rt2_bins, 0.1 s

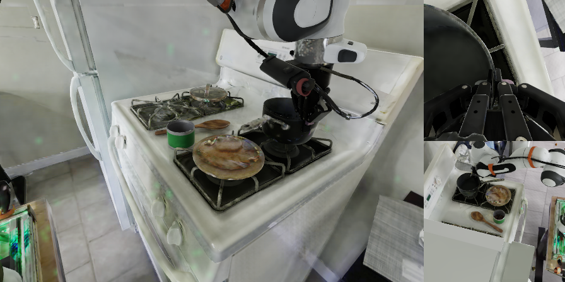R 720 -138 106, 16 -7 -99, -44 -90 -1, 6. Camera 231 -366 354, 53 66 -53, 80 -60 4

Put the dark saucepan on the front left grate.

0 128 128 128 128 128 128 255
